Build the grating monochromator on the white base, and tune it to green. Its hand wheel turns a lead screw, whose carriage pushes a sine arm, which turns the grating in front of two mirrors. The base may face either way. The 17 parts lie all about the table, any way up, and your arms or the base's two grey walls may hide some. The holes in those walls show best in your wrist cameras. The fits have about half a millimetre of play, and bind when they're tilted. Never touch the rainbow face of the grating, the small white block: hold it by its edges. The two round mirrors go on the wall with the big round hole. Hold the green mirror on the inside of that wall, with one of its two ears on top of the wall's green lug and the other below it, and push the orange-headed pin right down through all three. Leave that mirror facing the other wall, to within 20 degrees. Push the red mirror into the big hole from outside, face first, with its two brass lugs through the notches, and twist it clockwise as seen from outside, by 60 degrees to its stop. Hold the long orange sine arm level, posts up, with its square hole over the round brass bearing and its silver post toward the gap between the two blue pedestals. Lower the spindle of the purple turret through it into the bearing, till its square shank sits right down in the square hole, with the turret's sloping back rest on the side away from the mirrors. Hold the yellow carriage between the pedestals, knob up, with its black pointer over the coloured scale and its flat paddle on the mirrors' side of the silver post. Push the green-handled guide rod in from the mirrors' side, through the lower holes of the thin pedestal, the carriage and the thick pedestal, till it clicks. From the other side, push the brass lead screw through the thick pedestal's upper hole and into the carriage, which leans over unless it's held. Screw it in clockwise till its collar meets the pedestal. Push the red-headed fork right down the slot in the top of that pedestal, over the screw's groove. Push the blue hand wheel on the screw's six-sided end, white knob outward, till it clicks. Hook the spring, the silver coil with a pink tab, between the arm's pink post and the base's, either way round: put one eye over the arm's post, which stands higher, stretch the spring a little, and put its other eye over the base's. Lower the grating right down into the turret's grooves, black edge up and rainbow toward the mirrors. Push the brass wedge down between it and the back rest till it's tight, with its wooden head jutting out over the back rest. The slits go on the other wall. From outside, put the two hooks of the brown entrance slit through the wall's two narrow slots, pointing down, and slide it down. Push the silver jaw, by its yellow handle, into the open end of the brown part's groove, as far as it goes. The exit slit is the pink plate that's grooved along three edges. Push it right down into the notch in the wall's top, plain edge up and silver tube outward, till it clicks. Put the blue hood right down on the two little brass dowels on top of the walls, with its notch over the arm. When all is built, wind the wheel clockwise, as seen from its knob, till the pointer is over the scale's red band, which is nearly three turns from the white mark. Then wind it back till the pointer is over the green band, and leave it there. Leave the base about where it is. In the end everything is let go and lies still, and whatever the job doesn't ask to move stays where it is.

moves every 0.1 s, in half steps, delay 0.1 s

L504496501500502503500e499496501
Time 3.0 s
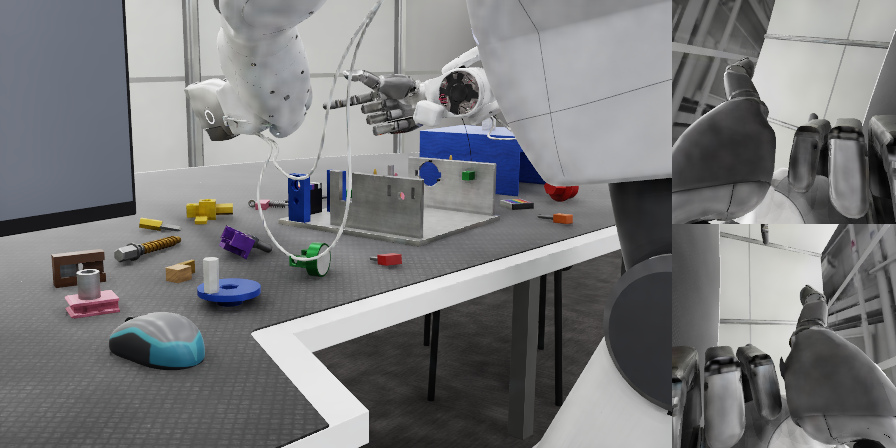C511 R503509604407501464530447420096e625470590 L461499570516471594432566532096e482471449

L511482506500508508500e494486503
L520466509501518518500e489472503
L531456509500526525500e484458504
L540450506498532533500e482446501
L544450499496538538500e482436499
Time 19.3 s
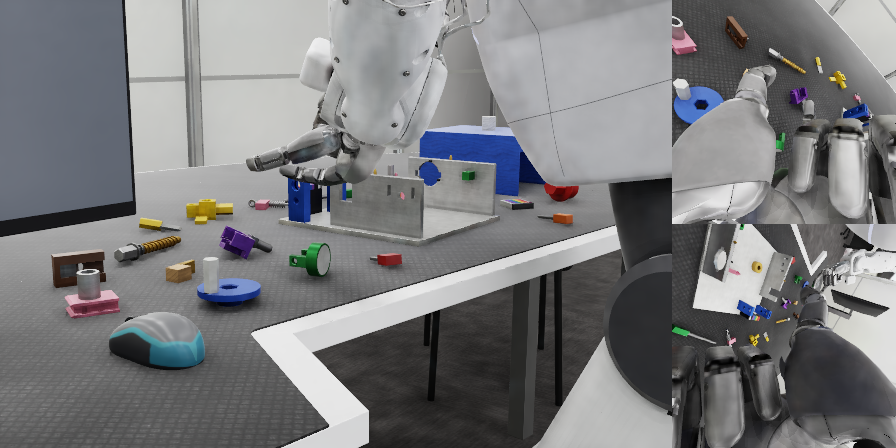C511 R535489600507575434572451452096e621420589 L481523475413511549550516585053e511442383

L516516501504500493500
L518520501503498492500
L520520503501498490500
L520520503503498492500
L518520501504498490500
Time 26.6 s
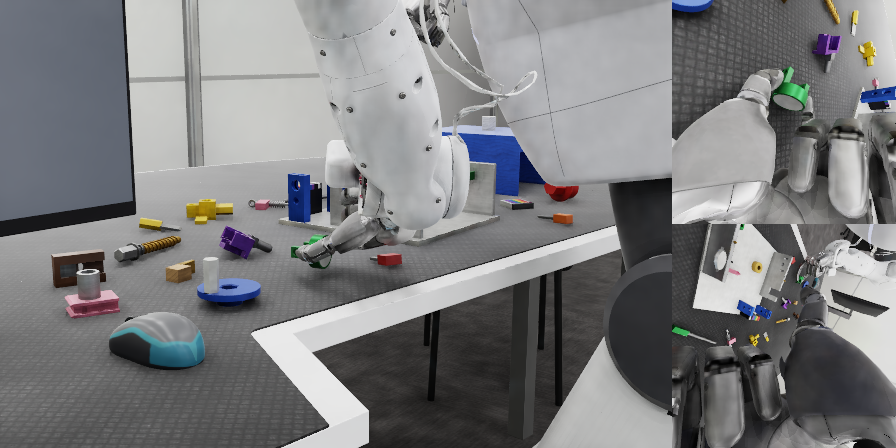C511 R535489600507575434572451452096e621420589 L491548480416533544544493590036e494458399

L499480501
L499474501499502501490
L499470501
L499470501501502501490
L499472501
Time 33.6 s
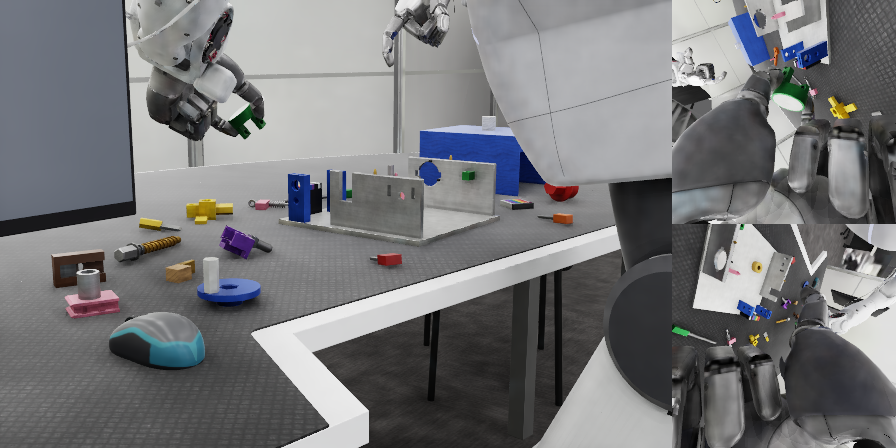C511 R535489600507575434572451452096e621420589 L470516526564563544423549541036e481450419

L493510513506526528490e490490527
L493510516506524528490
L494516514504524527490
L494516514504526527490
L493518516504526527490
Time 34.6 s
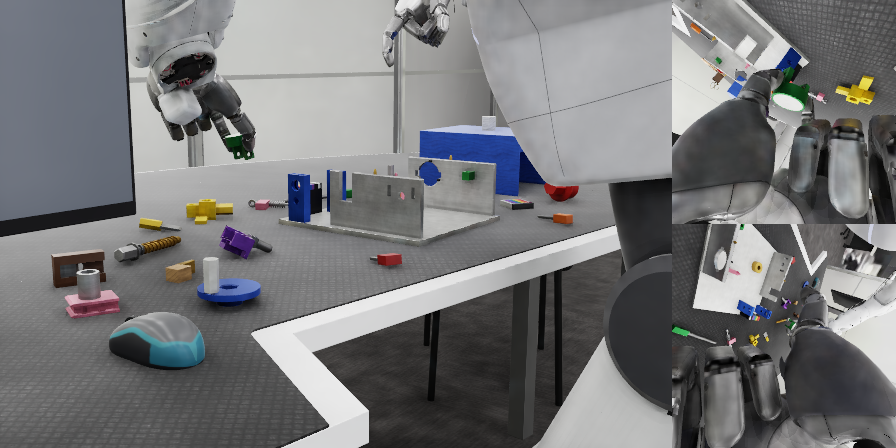C511 R535489600507575434572451452096e621420589 L466526532543587524437510577036e478450432

L497526506500514514490
L497528506500514514490
L497526508501514513490
L499518504500508506490
L500516503499504504490
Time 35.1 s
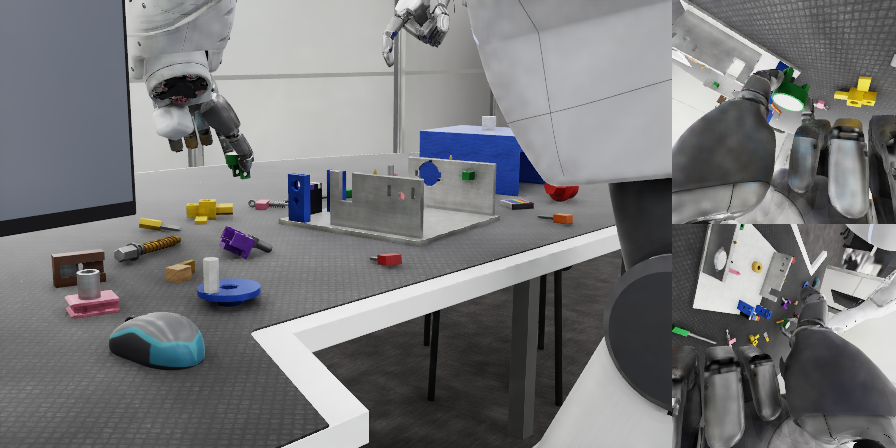C511 R535489600507575434572451452096e621420589 L465532534536591520446503584036e477452438

L500524503500504506490
L500528503500504506490
L501528501499506504490
L500524503500506503490
L500522503501504504490
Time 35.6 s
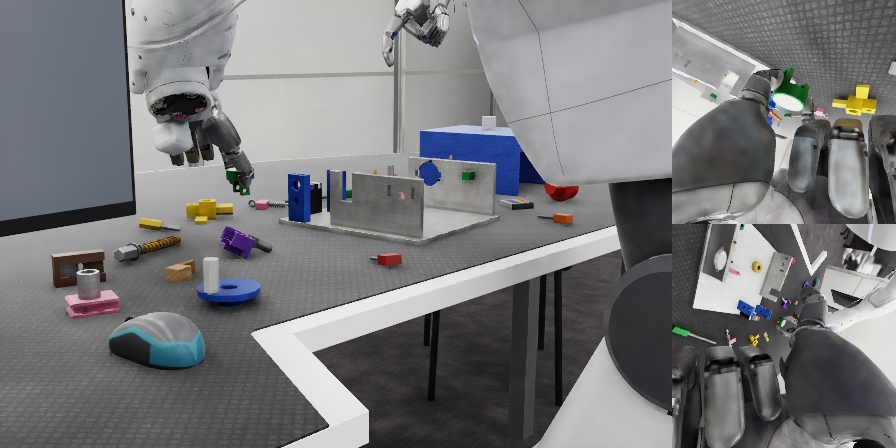C511 R535489600507575434572451452096e621420589 L465538535533593518450501586036e477454442

L500520500500504506490
L500518500
L499516501500502503490
L501512501
L501510501
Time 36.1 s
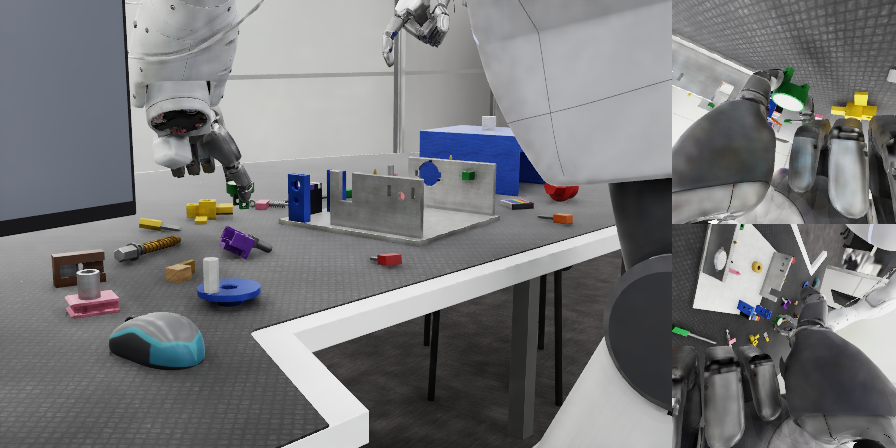C511 R535489600507575434572451452096e621420589 L465543535530594518452499588036e477456444

L500512500
L500512500
L500510500
L500508500
L500508500
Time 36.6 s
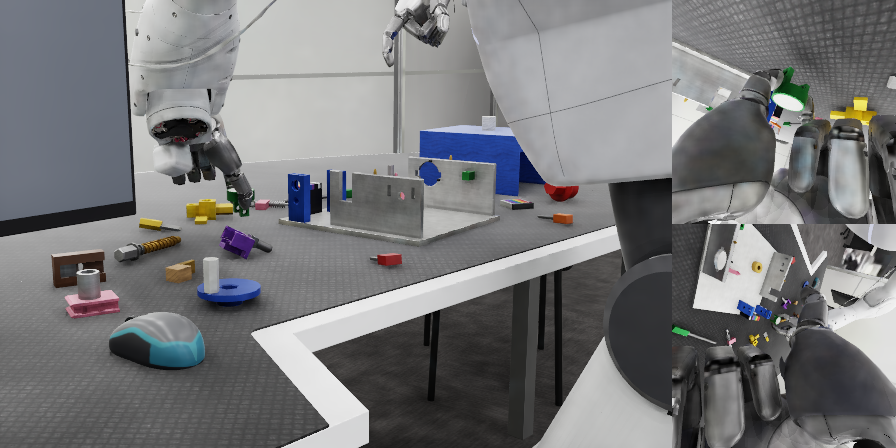C511 R535489600507575434572451452096e621420589 L464546535530594517452499588036e478457445

L500510500
L500510500
L500508500
L501508501
L503508500
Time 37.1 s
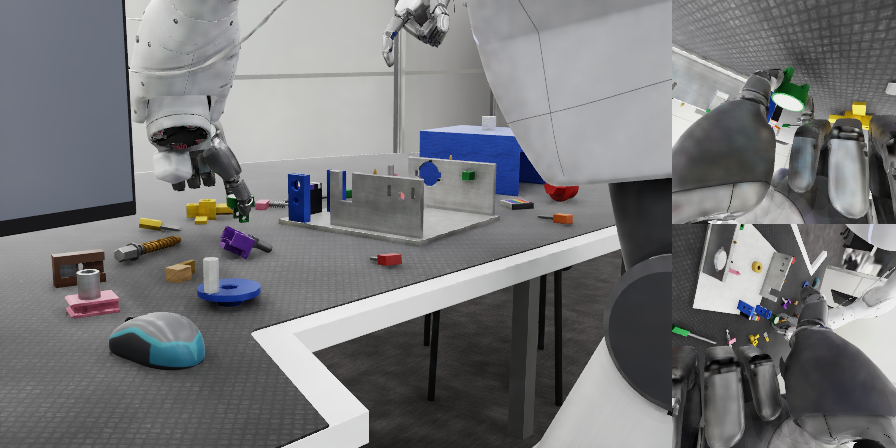C511 R535489600507575434572451452096e621420589 L464548535530594517452499588036e478459446

L501508499
L499510499
L500510500
L501506501
hold
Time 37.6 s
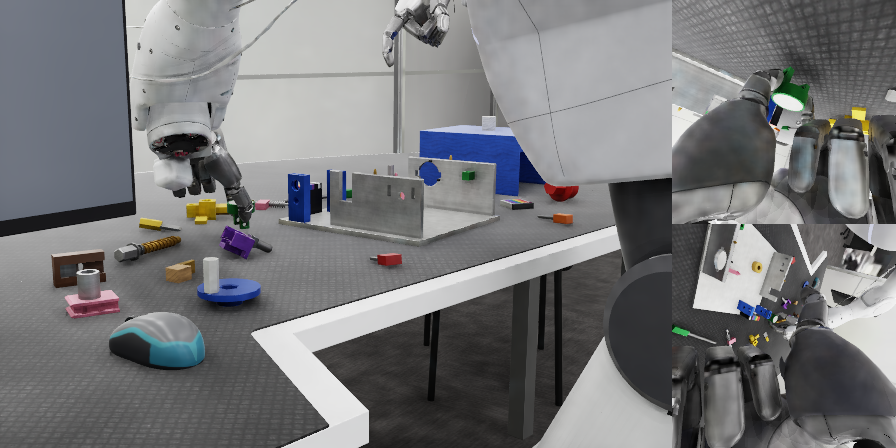C511 R535489600507575434572451452096e621420589 L464550535530594517452499588036e478460447

hold
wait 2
L500504500500502500490
L500508500
L501508499497502500490
L500506497
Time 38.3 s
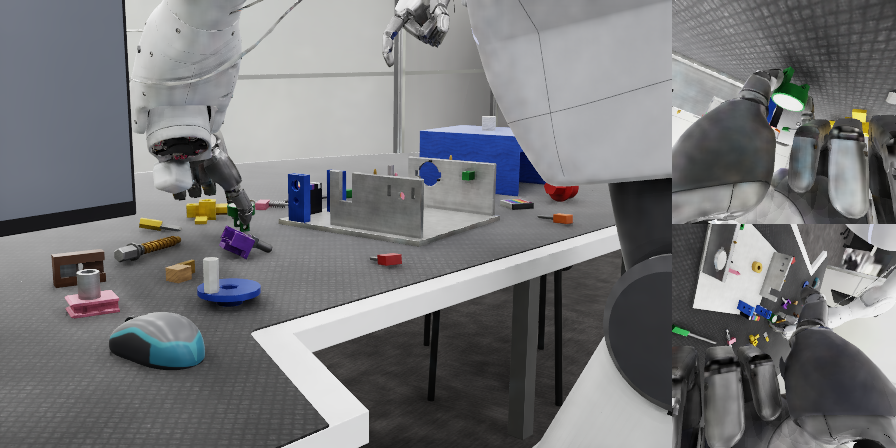C511 R535489600507575434572451452096e621420589 L465551535530594517453499588036e479461448

L499506499
L500508500
L500510500499500499490
L500508500
hold
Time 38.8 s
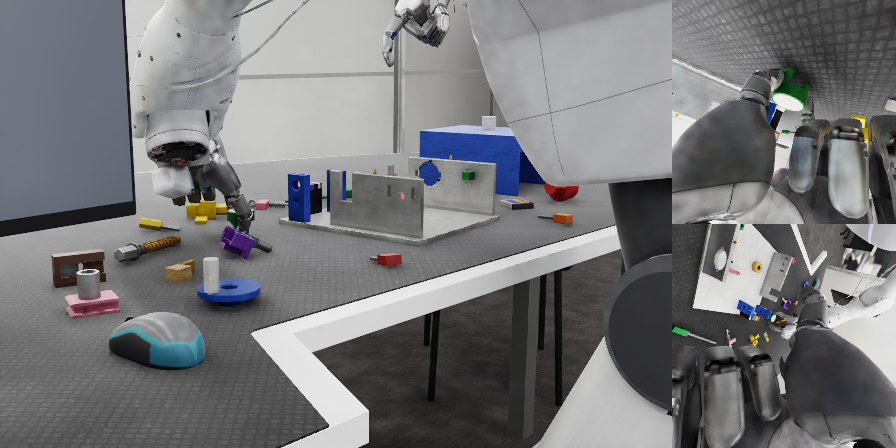C511 R535489600507575434572451452096e621420589 L464553535530594516453500588036e479462449

hold
hold
hold
L500500500500500500521
L500500500500500500521
L500500500500500500513
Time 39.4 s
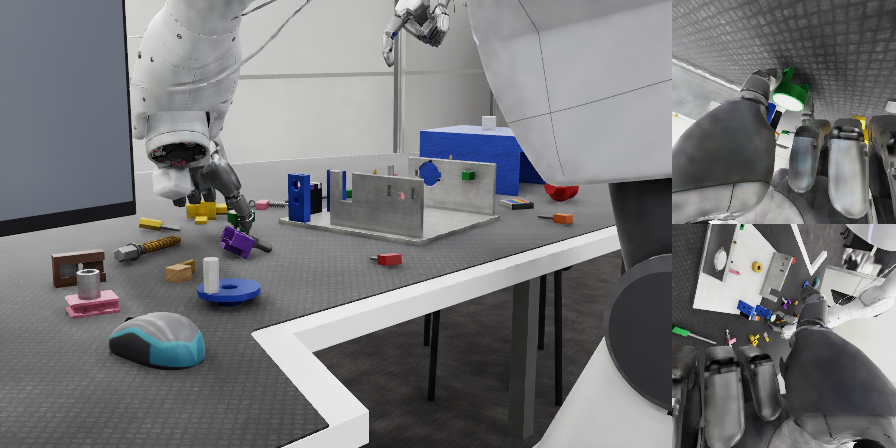C511 R535489600507575434572451452096e621420589 L464553535531594516453501588044e479462450

hold
hold
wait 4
L500488500
L500476500
L497472500
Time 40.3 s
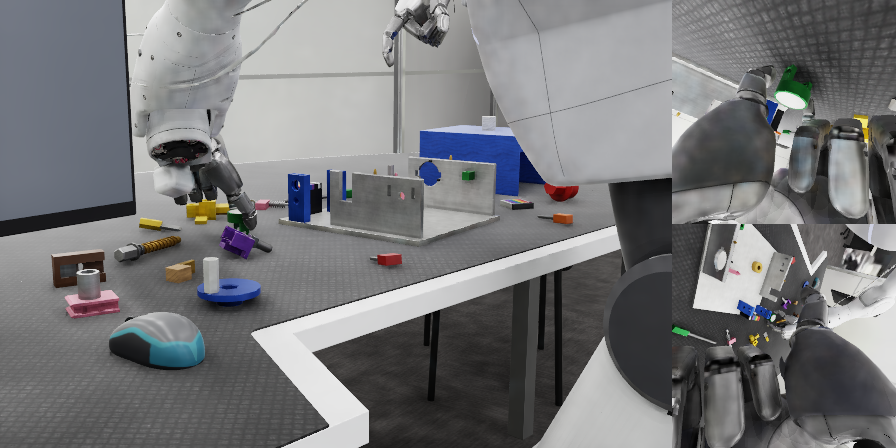C511 R535489600507575434572451452096e621420589 L465552535531594515453501588050e479461449

L500472500
L500472500
L497472500
L497482500
L499482499
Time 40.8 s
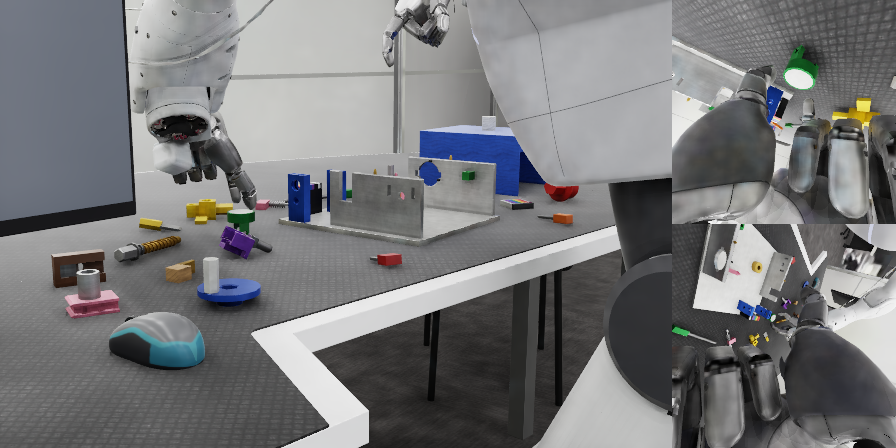C511 R535489600507575434572451452096e621420589 L465545535531594515453501588050e478457446

L500476500
L497470500
L499470501
L497472500
L499472499
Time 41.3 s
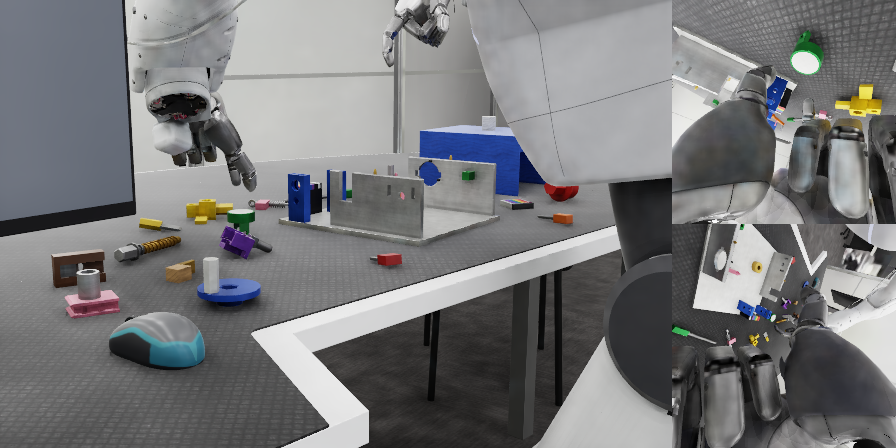C511 R535489600507575434572451452096e621420589 L465538535531594515453501588050e477453443

L499482499
L499482501
L500476500
L499470501
L499470501
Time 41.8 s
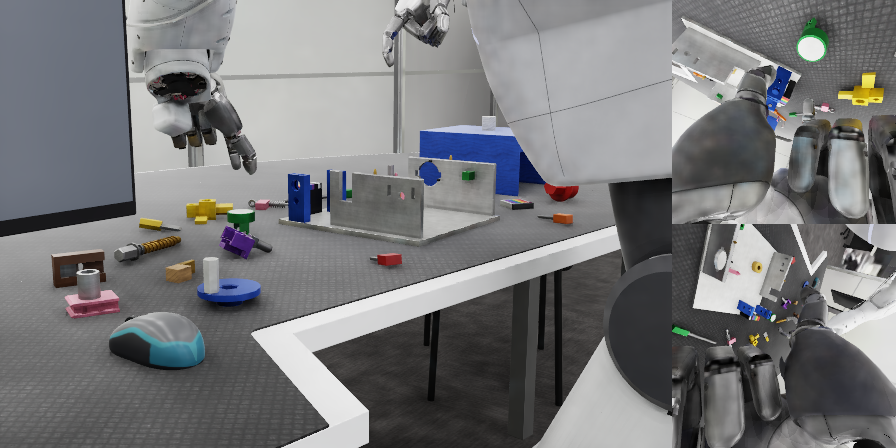C511 R535489600507575434572451452096e621420589 L465532535531594515453501588050e477450441

L499472501
L499472499
L499482499
L499494501
hold
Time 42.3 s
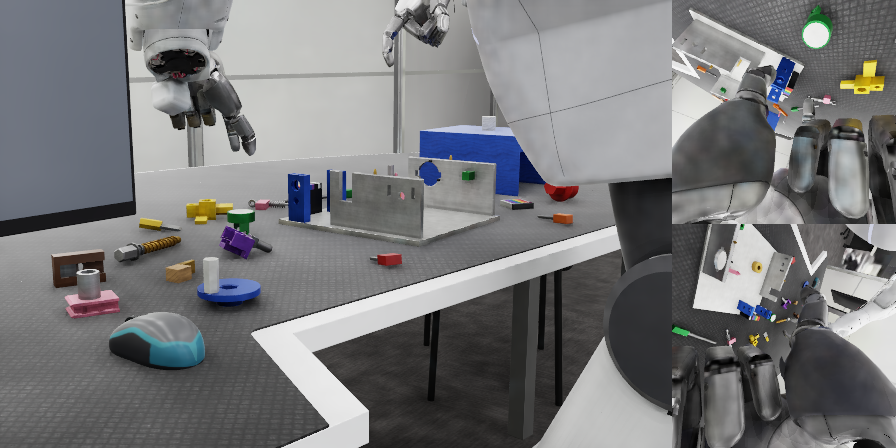C511 R535489600507575434572451452096e621420589 L465526535531594515453501588050e477448439

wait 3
L499496496499500499500e500496500
L496490490494500497500e500484500
L494482480490498496500e499470499
L490472470486494494500e500456494
L485464459483490491500e501446490
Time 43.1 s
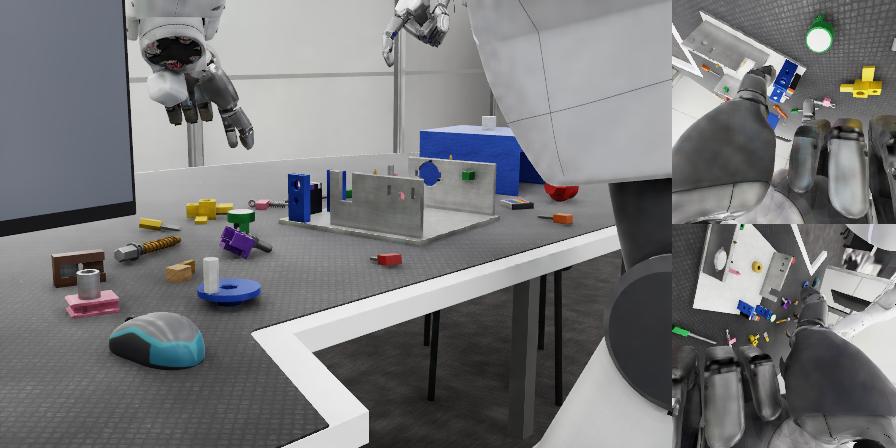C511 R535489600507575434572451452096e621420589 L465523532533594510452507587050e477443438

L480456449482488490500e506440486
L478448441482486487500e510436482
L478442435482482484500e514434477
L480438432483478483500e518434470
L483436432485476482500e523438466
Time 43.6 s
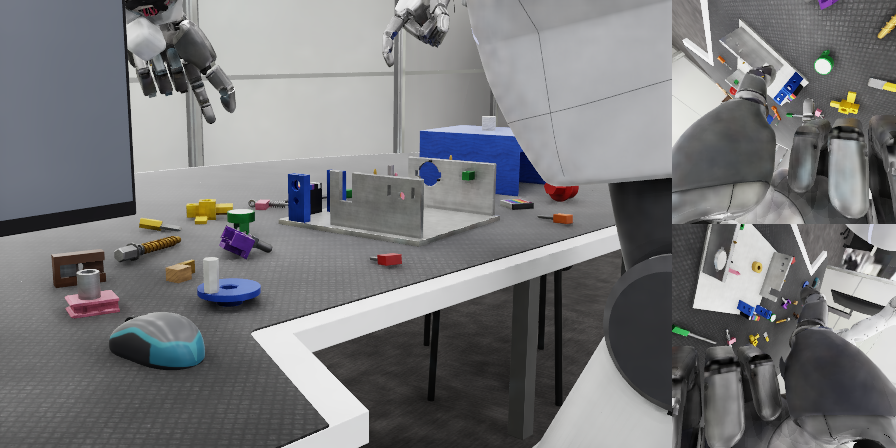C511 R535489600507575434572451452096e621420589 L460510517544590500443529577051e479427433

L488438433489476480500e524446465
L492440441493476482500e526454463
L496446448496478482500e526462466
L497454458499482484500e523470472
L500466469500486489500e517480477
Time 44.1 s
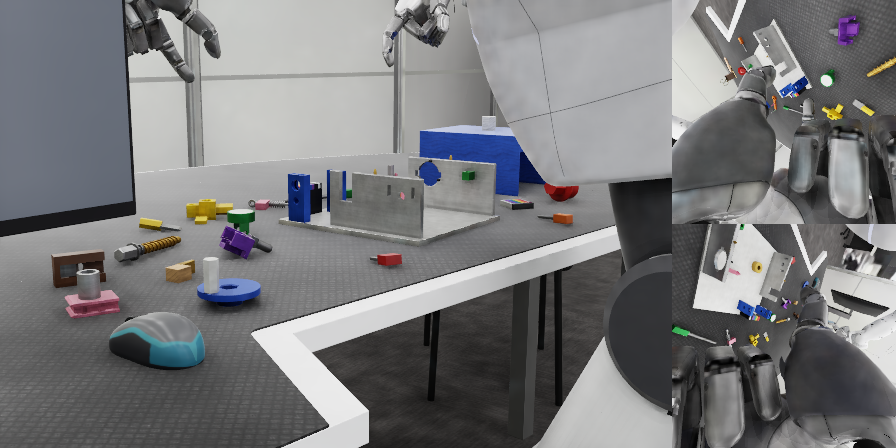C511 R535489600507575434572451452096e621420589 L458494500561579504434547559051e485414425

L500480483501492493500e511490486
L500492494e504498496
hold
hold
hold
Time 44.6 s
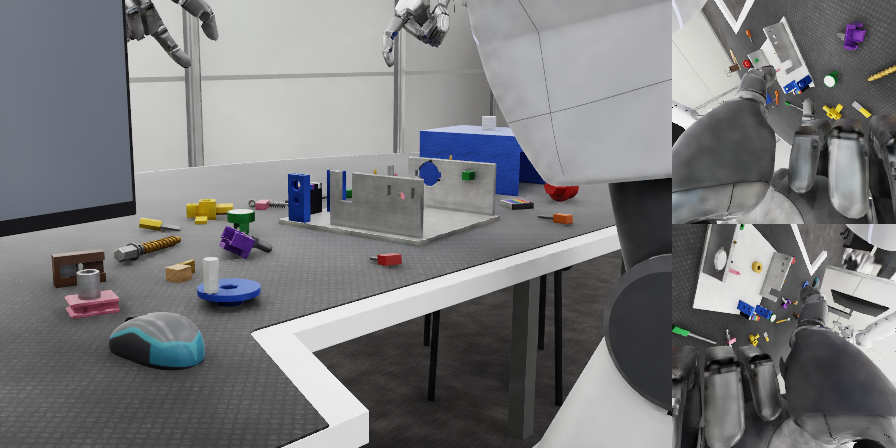C511 R535489600507575434572451452096e621419589 L458491498563578507434548557051e487412422

hold
R497498508511498497460
R494498517524496493460
R493494521533494493460
R494492523537494492476
R493490524534496492489
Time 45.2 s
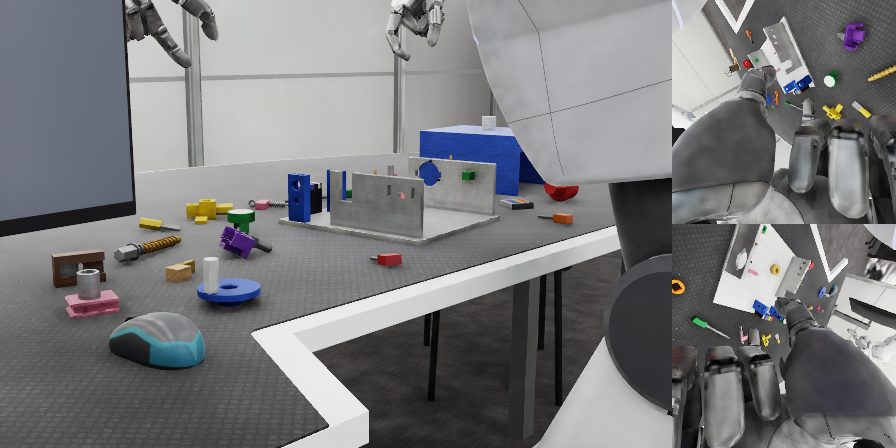C511 R534489603513586450572457445034e620416588 L458491498563578507434548557051e487412422

R493488524531496494500
R496492518521498496500
R496490518521498496500
R497488523525496494500
R496486521524496496500
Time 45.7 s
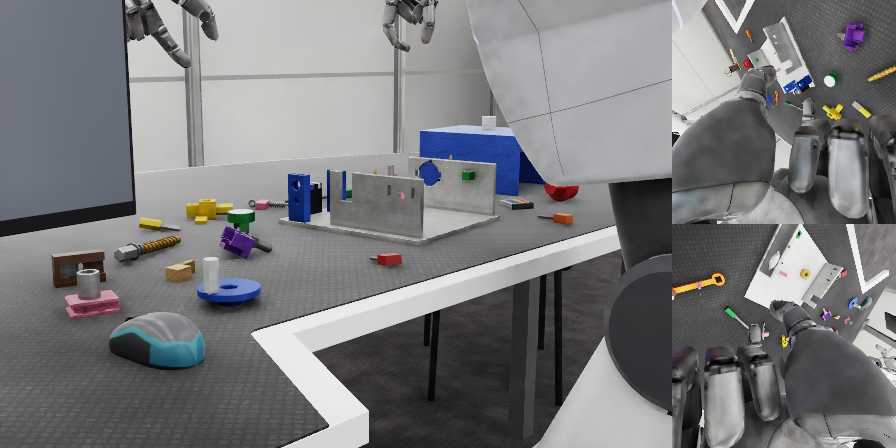C511 R532487609519594473571468438028e618410585 L458491498563577507434549557051e487412422

R496486521523498497500
R496484521524498496500
R497484523524496496500
R497490514516496499500
R497488514514498497500
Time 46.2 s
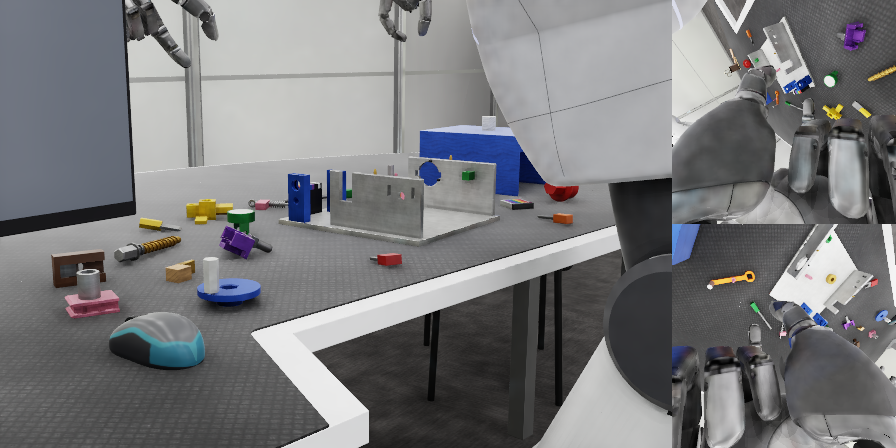C511 R531484614522597494572479434028e617406582 L458491498563577507434549557051e487412422

R497484520520498497500
R497482520523496497500
R497486514517498497500
R497486514517498497500e504502501
R497484520520496497500e506502503
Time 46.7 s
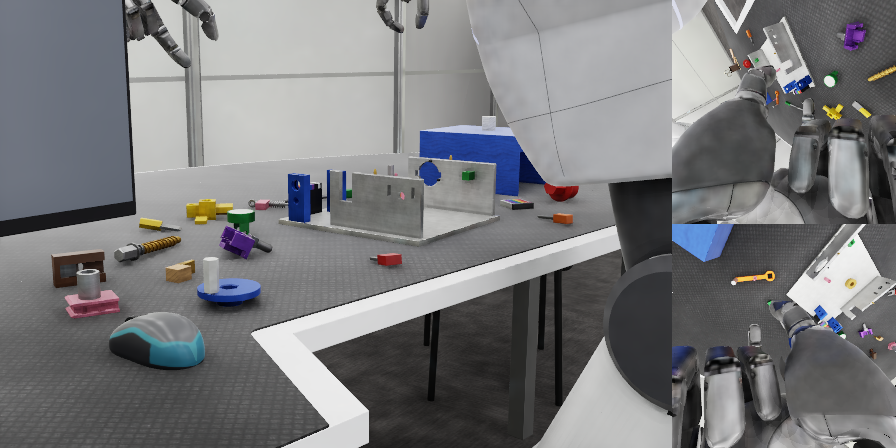C511 R531481618525596511573489433028e616403580 L458491498563577507434549557051e487412422

R499482521520496497500
R497484514516496499500
R497486514517496497500
R499482518523494497500
R497480520523494497500
